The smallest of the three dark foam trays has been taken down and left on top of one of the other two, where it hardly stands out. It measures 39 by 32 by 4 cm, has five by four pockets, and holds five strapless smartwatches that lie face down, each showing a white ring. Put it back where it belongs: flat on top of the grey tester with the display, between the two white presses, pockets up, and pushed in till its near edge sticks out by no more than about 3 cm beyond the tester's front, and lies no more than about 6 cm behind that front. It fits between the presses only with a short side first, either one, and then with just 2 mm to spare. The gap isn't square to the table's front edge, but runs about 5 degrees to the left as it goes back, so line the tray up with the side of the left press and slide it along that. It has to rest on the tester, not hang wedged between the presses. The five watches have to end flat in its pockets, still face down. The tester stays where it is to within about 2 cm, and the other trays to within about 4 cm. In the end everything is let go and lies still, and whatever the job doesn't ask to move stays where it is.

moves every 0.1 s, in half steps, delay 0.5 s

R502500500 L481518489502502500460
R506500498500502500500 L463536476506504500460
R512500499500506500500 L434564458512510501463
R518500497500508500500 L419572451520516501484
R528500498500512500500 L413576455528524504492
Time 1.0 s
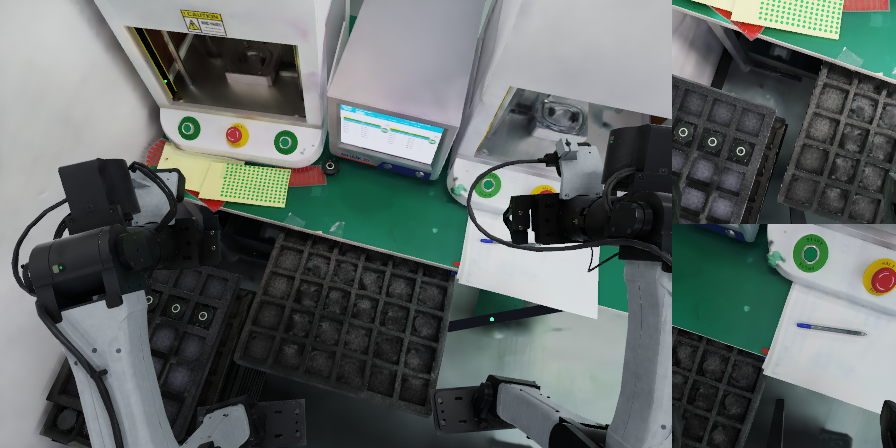C567 R575642312496589546600502506098 L439644304498589545600499506098

R532500496500514500500 L414578465532530506500
R536500494500514500500 L416580471534536506500
R536500494500514500500 L415580473536538508500
R539500492500516500500 L413584475537538510500
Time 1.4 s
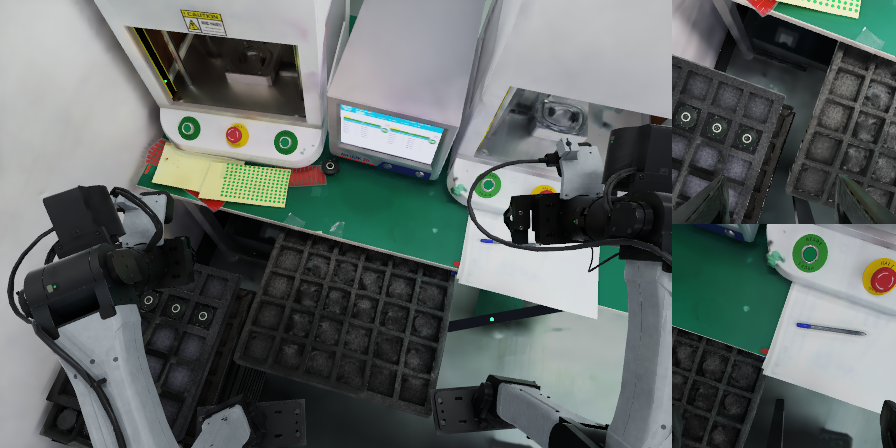C567 R576642311496589546600502505098 L429655295498590543599498510044

R537500492500516500500 L415590475535538510500
R537500492500514500500 L415592473537538510500
R535500490500514500500 L414594471537536510500
R531500492500512500500 L418598471537534512500
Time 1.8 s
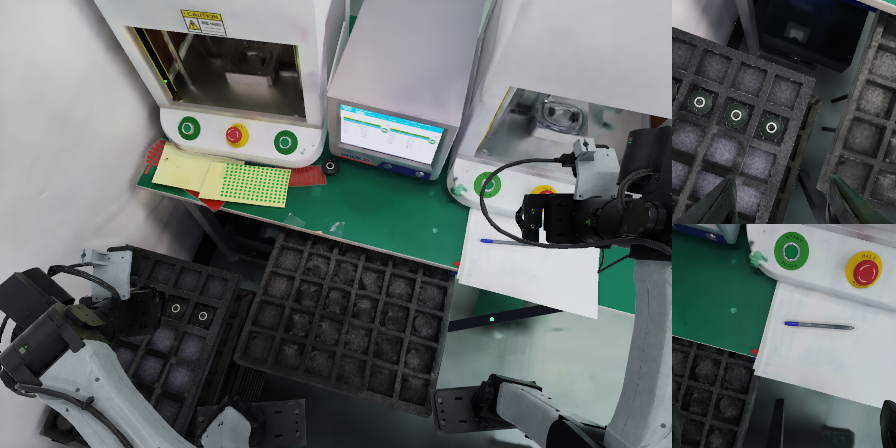C567 R582642311500589546600502497098 L413671284501587549600495507044

R525500491500510500500 L422600469537532512500
R518500495500508500500 L426604472537532510500
R514500495 L424604471537528510500
R508500496 L429592480535526512500
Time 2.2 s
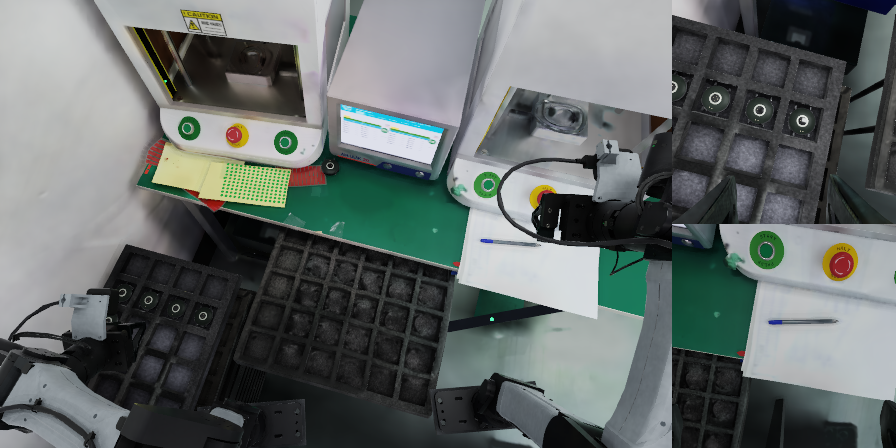C567 R587642309504589546599502488098 L398690275509581558600492496044

R504500498 L445580487533522512500
L466554498529518510500
L482536505526512506500
L494510508520506503500
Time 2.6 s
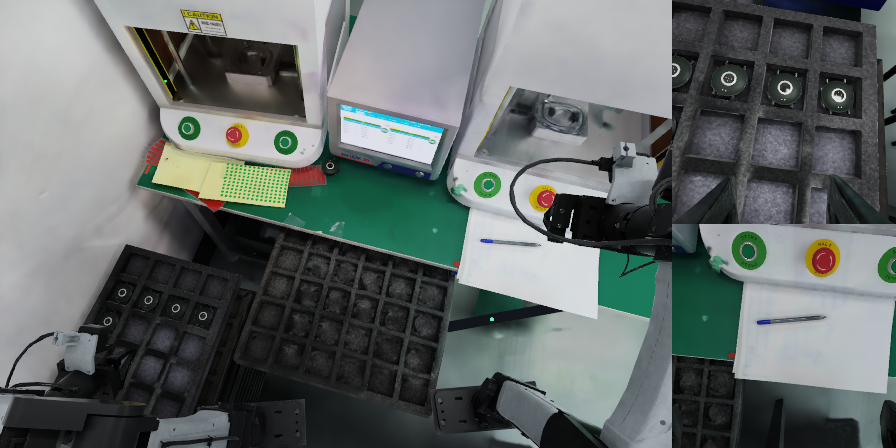C567 R591642308506589546599502483098 L386711268518574565598491483044

L497496510516502501500
L500488508514500499500
L502488508512498497500
L502488508512498495500
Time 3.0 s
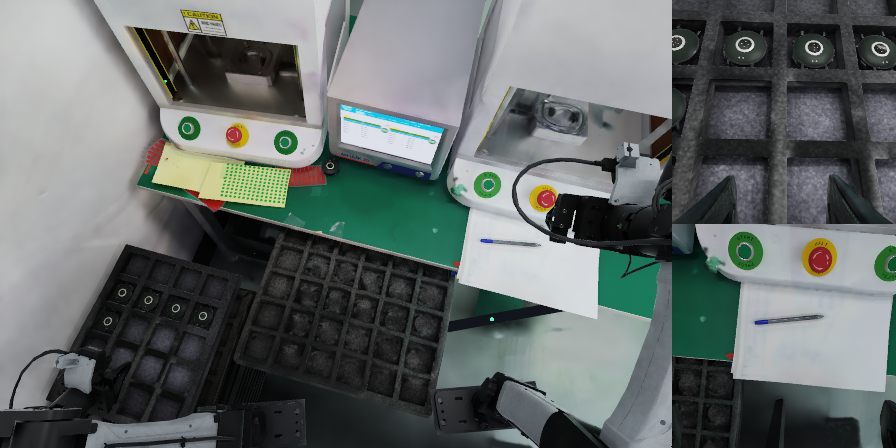C567 R591642308507589546598502483098 L379725264522568570596497473044

L504488508512496495500
L506490506510496493500
L508492504506498492500
L510496505504498492500
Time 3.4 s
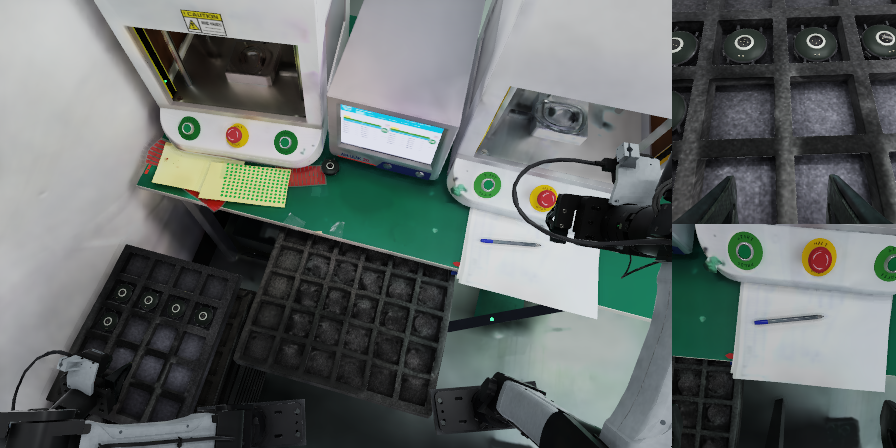C567 R591642308507589546598501483098 L378726264521567571596501470044

L506498502
hold
hold
hold
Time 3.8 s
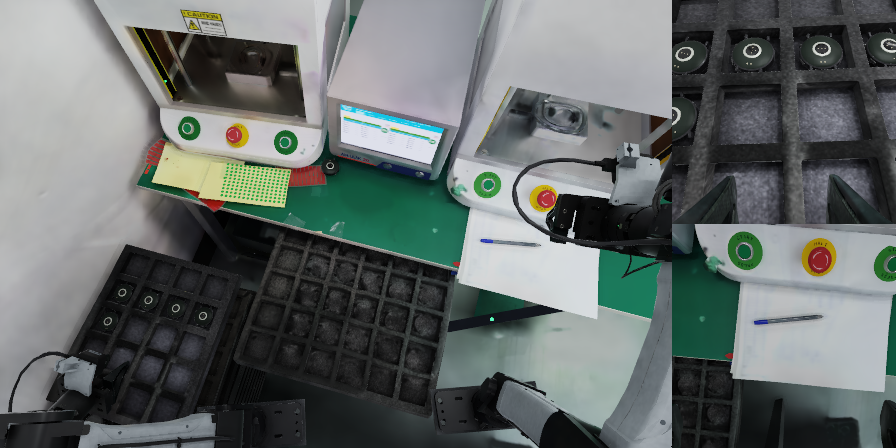C567 R591642308507589546598501483098 L378725265521564574596501472044

hold
L502526498
L502552498
L502568500
